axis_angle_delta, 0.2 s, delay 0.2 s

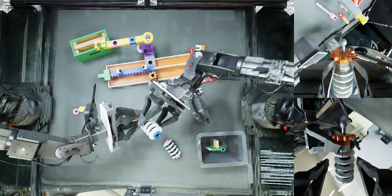R -44 -9 226, -79 59 -14, -31 -59 -74, 56. L -26 10 200, 35 -83 -42, 77 0 64, 22. Camera -5 -7 717, 7 1 -100, 1 -100 0

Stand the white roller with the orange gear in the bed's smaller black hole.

right position: 0.0 0.1 -0.3; rotation: -0.58 -0.11 0.80 0.2; gripper: 5.6
left position: 0.0 0.0 0.0; rotation: 0.54 0.50 0.68 0.1; gripper: 0.0
